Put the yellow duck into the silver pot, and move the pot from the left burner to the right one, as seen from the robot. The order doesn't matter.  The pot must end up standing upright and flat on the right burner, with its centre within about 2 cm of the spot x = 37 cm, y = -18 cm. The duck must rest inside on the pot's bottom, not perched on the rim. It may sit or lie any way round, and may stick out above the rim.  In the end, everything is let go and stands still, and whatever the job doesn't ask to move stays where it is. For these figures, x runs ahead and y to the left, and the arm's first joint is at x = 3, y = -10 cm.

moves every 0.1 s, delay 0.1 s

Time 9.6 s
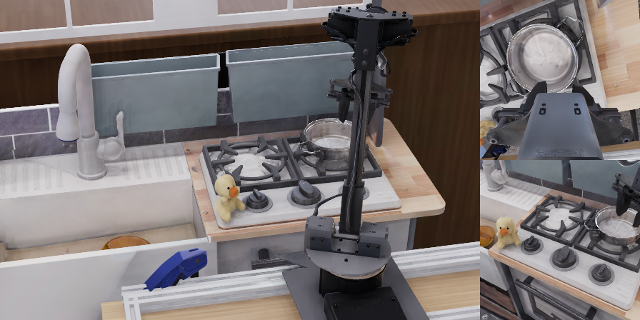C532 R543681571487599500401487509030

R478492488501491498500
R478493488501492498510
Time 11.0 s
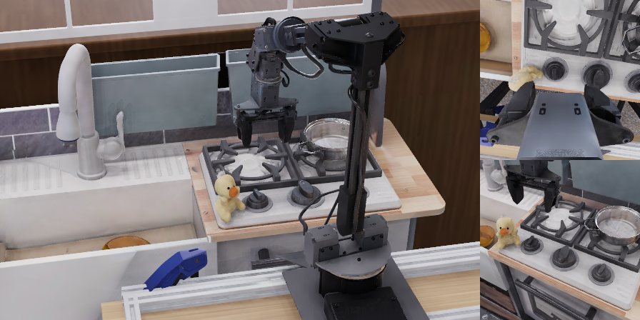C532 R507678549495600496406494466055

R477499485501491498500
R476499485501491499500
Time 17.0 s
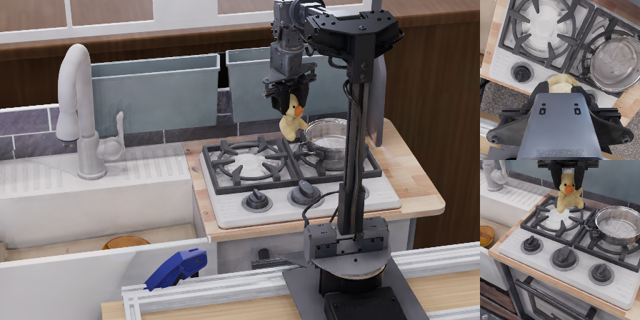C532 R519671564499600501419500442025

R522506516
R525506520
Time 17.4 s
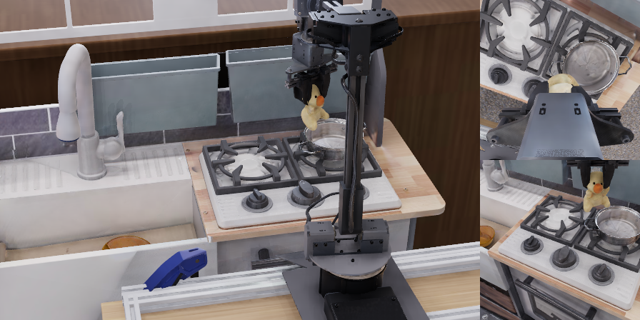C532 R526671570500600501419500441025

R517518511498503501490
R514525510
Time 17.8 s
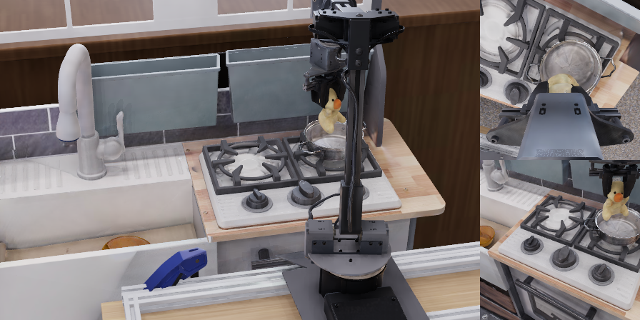C532 R534677576500600499418499443025

R508517505
R505515502
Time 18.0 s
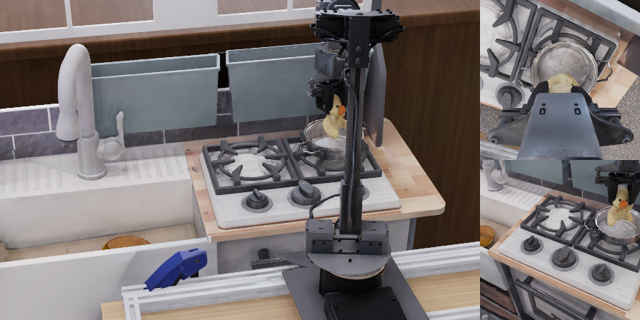C532 R536680577500600499418499443025

R503514501
R503514500
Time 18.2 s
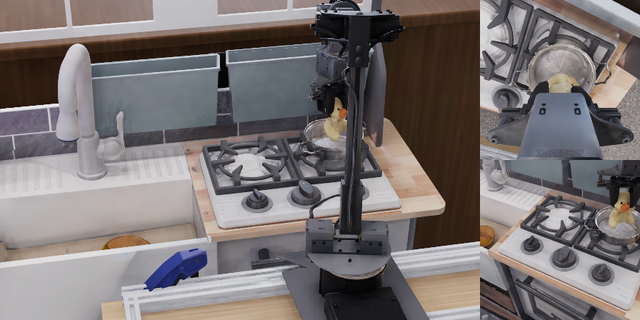C532 R536682578500600500418500443025

R503514500
R502513499
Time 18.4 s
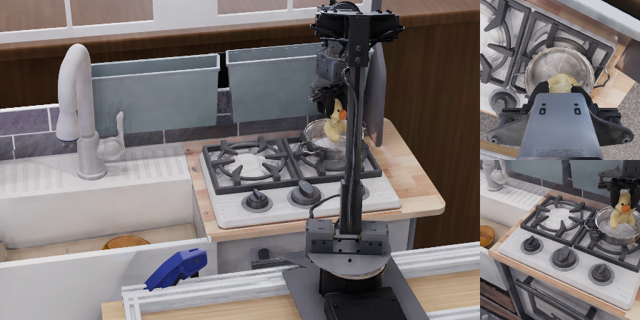C532 R537683579500600501418500443025

R501514498
R502514498
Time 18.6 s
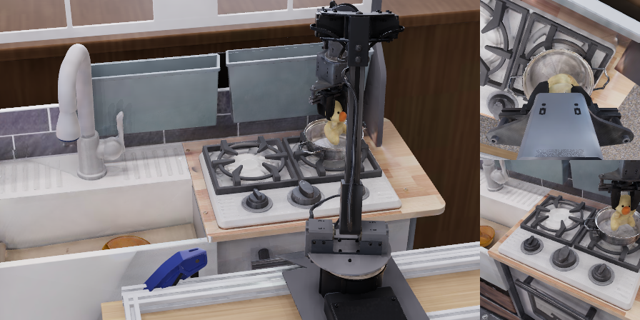C532 R537684579500600501418501443025

R502512498
R502509497
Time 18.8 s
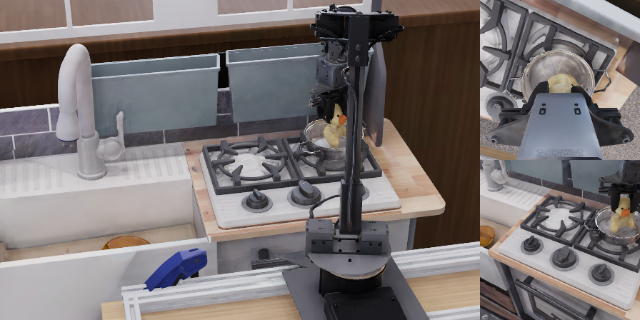C532 R537685580500600501418501443025

R502507497
R502507498
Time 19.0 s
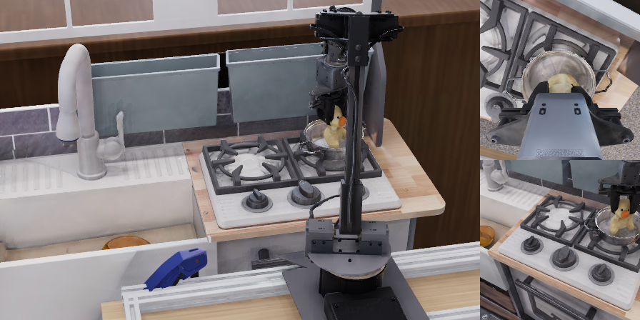C532 R537686579500600501418500443025

R502506498
R502506498
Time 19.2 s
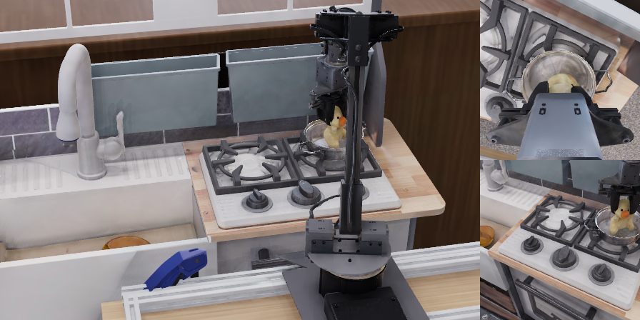C532 R537686579500600501418500443025

R501505498
R501503500
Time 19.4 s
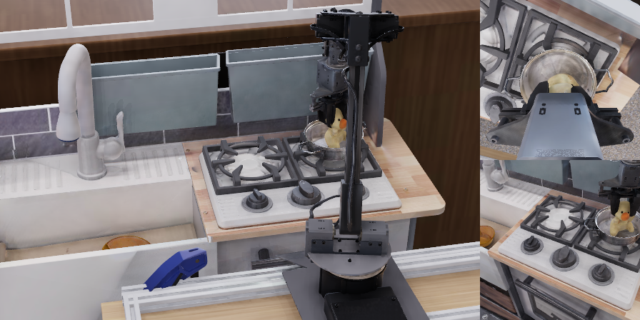C532 R537687579500600500418500443025

hold
hold
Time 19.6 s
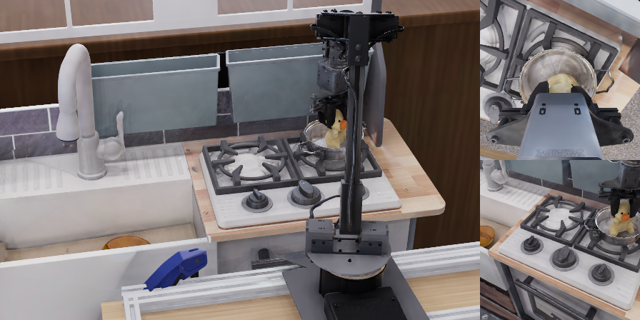C532 R537687579500600499418500443025

hold
hold
R500500500500500500532
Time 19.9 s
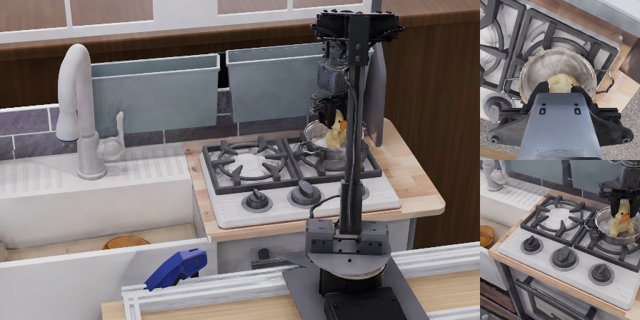C532 R537688579500600499418500443025

R500500500500500500532
R500500500500500500525
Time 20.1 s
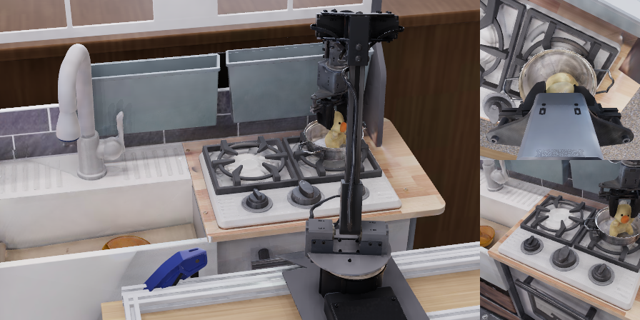C532 R537688579500600499418500443041

R500500500500500500506
hold
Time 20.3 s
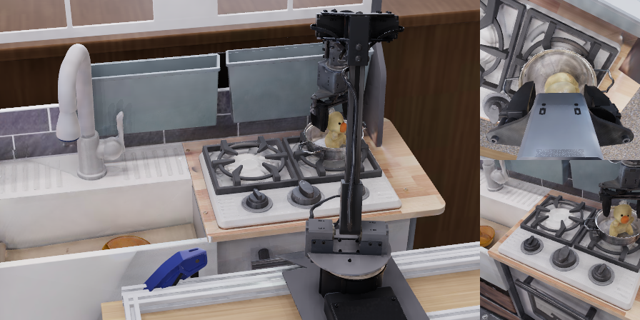C532 R537688579500600499418500443055

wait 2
R500488500
R500476500
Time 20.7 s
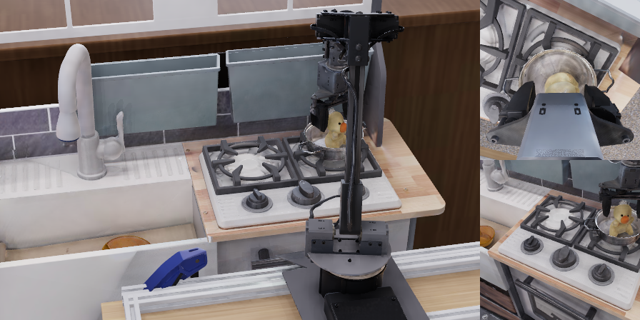C532 R537688579500600499418499443056

R499460495
R498448492
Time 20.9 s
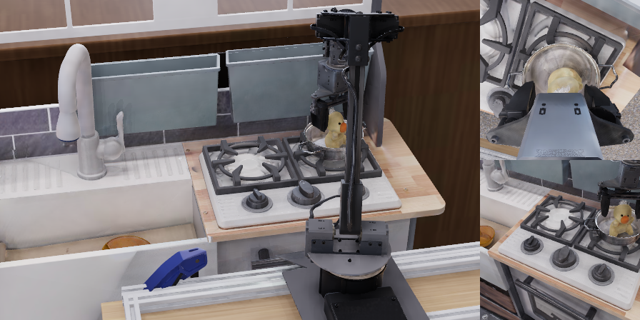C532 R537685577500600495418497443056

R496452490504499499500
R496463488504499499500
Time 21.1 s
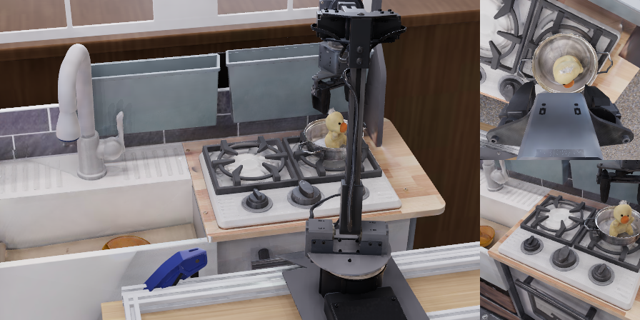C532 R537676575500600496418497443056

R496479492
R497490497
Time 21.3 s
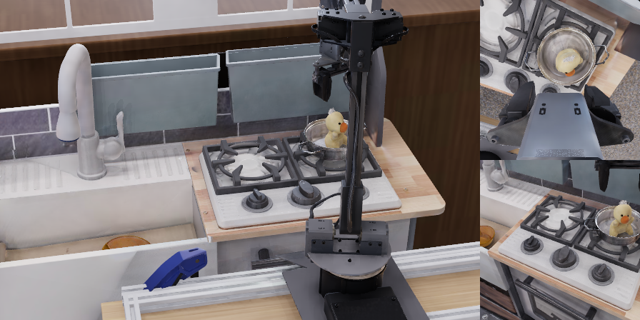C532 R537671574500600498418499443056

R497495500
R497496499
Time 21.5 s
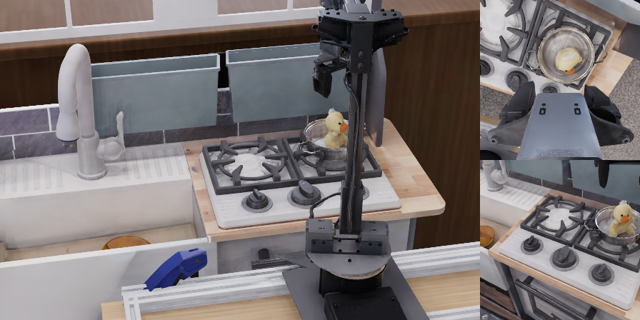C532 R537669573500600499418499443056

R497496499
R497496500
R498497500
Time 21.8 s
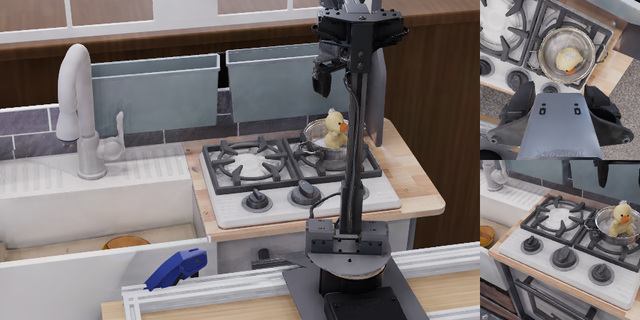C532 R537669573500600499418499443056

hold
hold
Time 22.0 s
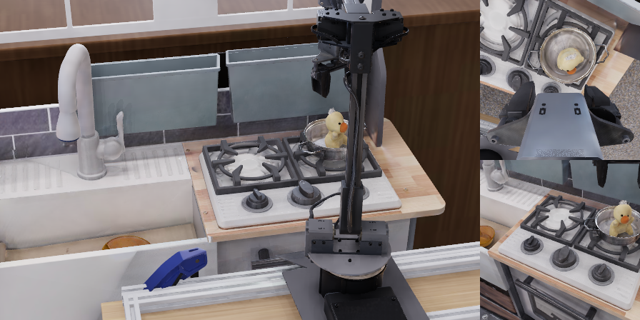C532 R536668573500600499418499443056

hold
hold
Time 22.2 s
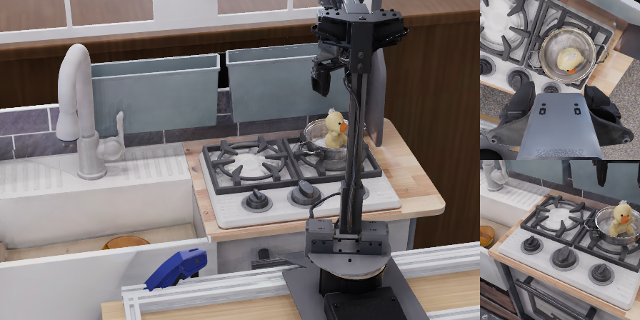C532 R536668573500600499418499443056

hold
hold
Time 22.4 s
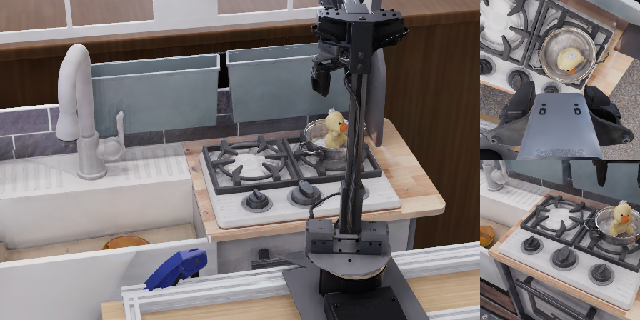C532 R536668573500600499418499443056

hold
hold
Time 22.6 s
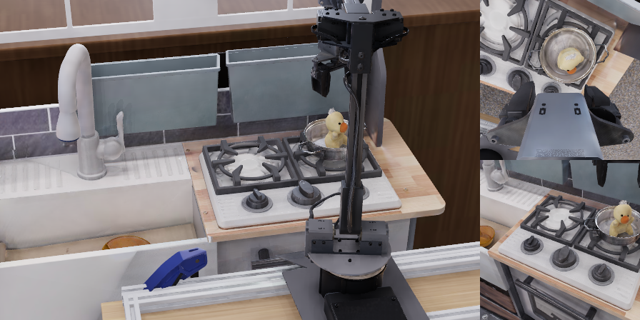C532 R536668573500600499418499443056

hold
hold
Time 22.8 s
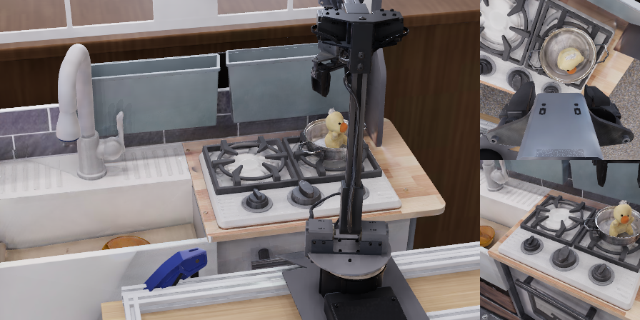C532 R536668573500600499418499443056

hold
hold
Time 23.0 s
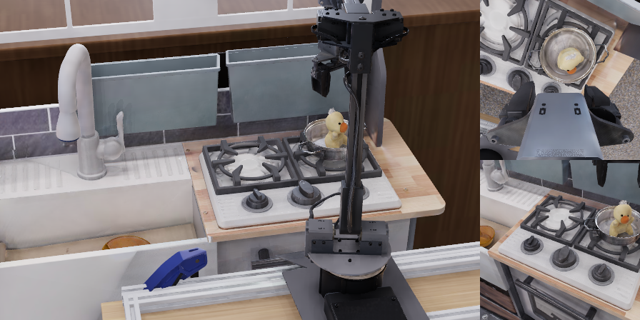C532 R536668573500600499418499443056

hold
hold
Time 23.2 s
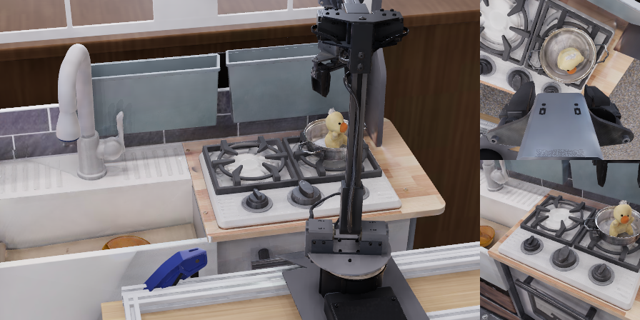C532 R536668573500600499418499443056

done
